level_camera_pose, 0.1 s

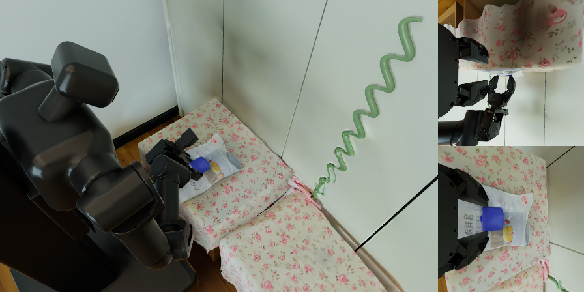R -93 1145 684, 46 84 28, 54 -1 -84, 69. L -261 1160 605, 93 0 36, 0 -100 0, 47. Camera 1174, 0 82 57, 100 0 0
R477786421546584528554499416069 L435790401593500536500400500047

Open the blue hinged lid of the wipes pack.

R473786418545585527552500415057 L434790401593501536501400500046
